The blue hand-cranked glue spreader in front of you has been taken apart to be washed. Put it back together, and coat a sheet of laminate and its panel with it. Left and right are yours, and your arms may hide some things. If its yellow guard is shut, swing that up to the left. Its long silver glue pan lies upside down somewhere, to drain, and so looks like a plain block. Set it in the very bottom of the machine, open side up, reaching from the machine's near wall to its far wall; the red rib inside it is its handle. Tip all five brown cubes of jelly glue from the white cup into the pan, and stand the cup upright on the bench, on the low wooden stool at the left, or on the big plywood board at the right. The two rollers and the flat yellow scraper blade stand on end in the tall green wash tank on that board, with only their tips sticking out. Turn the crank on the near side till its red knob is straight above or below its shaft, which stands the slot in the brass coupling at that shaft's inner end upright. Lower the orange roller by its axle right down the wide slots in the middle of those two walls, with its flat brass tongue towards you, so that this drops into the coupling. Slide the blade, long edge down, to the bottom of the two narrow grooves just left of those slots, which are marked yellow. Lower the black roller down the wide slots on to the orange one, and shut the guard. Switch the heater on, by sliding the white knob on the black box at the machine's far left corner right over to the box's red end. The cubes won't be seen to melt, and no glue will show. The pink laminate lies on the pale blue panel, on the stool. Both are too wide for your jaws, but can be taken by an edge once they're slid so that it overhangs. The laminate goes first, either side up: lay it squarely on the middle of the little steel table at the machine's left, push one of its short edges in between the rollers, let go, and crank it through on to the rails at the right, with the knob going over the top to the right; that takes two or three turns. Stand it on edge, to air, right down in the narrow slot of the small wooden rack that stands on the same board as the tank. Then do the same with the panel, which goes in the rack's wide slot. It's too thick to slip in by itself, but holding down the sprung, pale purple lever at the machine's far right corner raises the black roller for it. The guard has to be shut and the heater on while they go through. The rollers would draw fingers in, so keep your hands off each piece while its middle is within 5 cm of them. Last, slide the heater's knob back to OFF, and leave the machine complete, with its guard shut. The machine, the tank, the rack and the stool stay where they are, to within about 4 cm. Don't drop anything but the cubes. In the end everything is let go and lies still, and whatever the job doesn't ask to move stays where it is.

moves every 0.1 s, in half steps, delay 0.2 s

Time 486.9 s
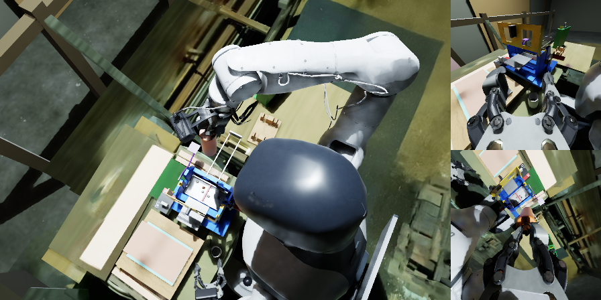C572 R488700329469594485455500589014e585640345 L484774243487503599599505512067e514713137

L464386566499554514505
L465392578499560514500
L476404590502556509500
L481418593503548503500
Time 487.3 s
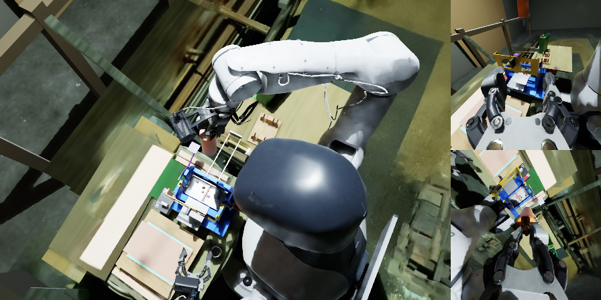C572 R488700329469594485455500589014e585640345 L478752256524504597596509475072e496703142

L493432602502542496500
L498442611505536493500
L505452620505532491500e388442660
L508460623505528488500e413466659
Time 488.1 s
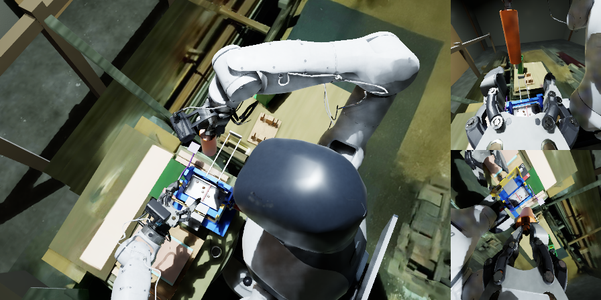C572 R488700329469594485455500589014e585640345 L476729302564489576577503436073e451687192

L509492570510506487500
L507494549508504491500e500506570
L502496524503502495500e503494542
L504504507
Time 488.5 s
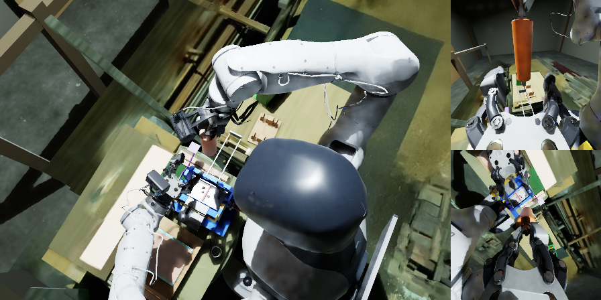C572 R488700329469594485455500589014e585640345 L477726317566476572574500432073e448692209

hold
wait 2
L513496513
L524490527500502500500
L542484538501504502500
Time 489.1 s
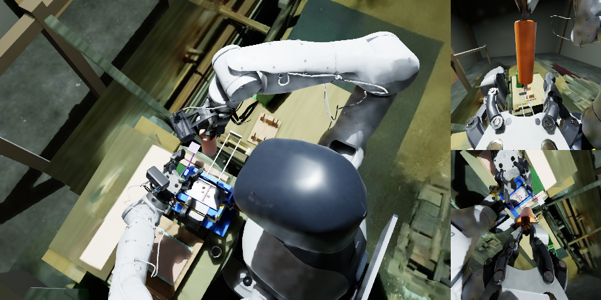C572 R488700329469594485455500589014e585640345 L478726319566477572574500432073e449691215

L545482546501504502500e511478548
L546482543501506502500e513476551
L542486538500506503500
L532488533
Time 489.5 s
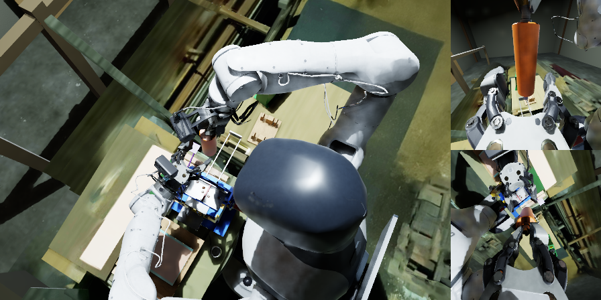C572 R488700329469594485455500589014e585640345 L486723327568477569571501430073e450689221

L530488530
L518492516500502500460
L508496504500502500460e505490512
L500498500500500500460e504490507
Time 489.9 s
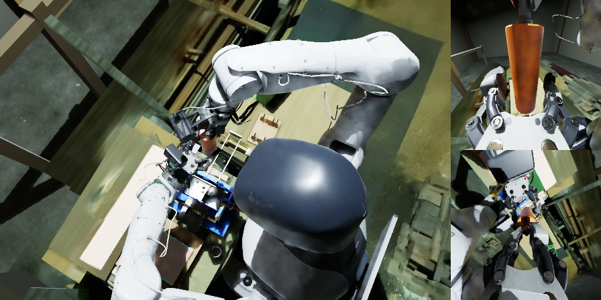C572 R488700329469594485455500589014e585640345 L492721333569478569570501429061e451687227

L501498502501500502460
L501498502501500502460
L501498502500500500460
hold
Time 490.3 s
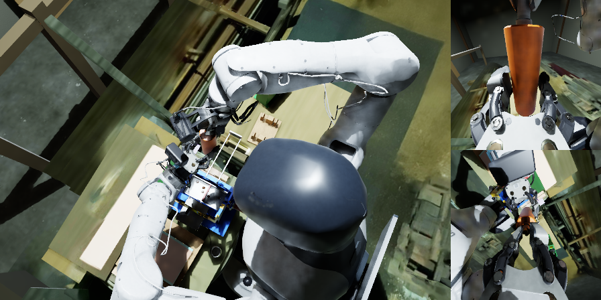C572 R488700329469594485455500589014e585640345 L491721333569478569571501429052e452686228

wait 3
R501502502500502500521
R500502500500502500521
R500502500500500500517
hold
hold
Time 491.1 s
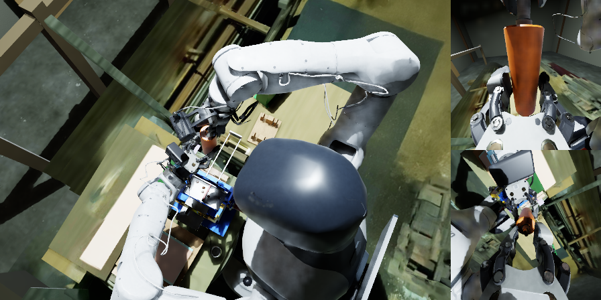C572 R487699329468594485456499590033e586640345 L492722333569478569570501429052e452686228

R503504500
R503504500
R506482508
R511460517
R517460549498512501500 L495516491
R525474575498522501500 L492532484
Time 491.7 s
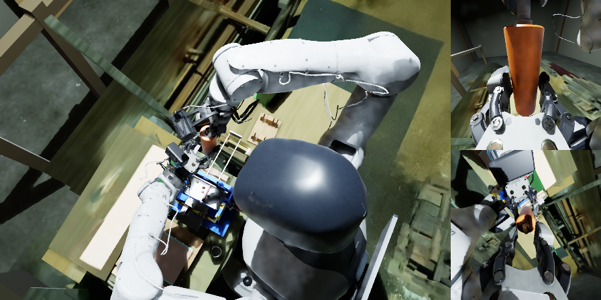C572 R489696331469594485455499589033e587640345 L492721333569478569570501429052e452686228

R530508600499532498500 L493558472492512522490e504492507
R532534608499538496500 L495568463484524544490e510468512
R533572597494536487500 L494568461482528556490
R531594585492532481500 L492568462484530560490
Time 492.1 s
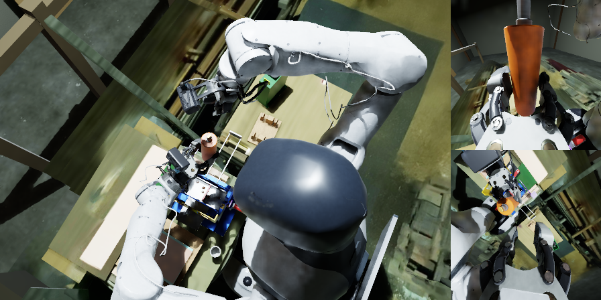C572 R494696349467594492474500597033e591642348 L492731327578492562563507422052e453684229

R535608580491530474500 L492570462485532561490
R539608579490530472500 L489572465485532561490
R543604581490530472500 L486572465487534563490
R546600581491530474500 L485572466488534561490
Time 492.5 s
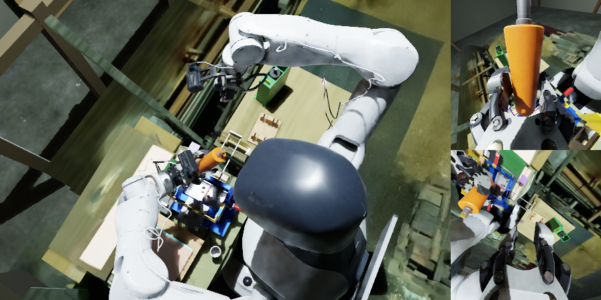C572 R500715366480598492496507600033e589645353 L491745319585533541537519409052e457676234

R553600581491530474495 L483572470490536560490
R556598578491530474495 L483574470490538557490
R559598578494530474495e460524530 L480574472492542556490
R562596579495530475500e460528530 L477574472492544556490
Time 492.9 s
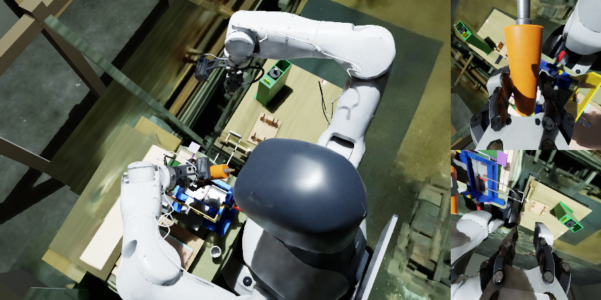C572 R510734382496599489519511598029e582650360 L489760312571569516502520402052e464669242

R568594579497530477500 L475574476490544554490
R569594578498530478500 L477574478489546553490
R572592575502528480500 L483568483492536543490
R574590574503526482500 L487560487494528531490e510524525
